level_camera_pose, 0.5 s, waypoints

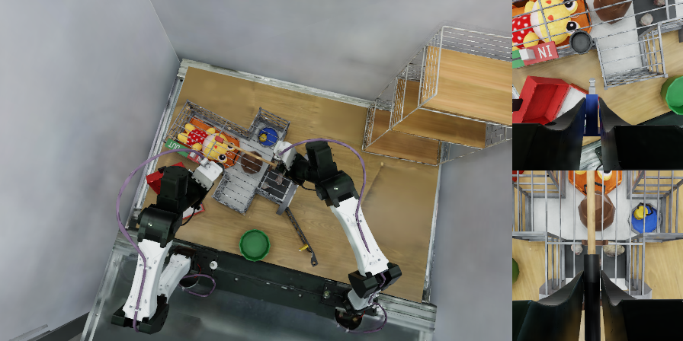R 94 905 184, -66 68 32, 44 0 90, 18. L -159 873 120, 38 77 51, 77 5 -64, 14. Camera 1117, 0 98 19, 100 0 0
R523726296434568532544500590018 L460718280538577551577505436014

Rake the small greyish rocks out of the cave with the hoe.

R540716285432560541530472591000 L468720281562563546547517413000
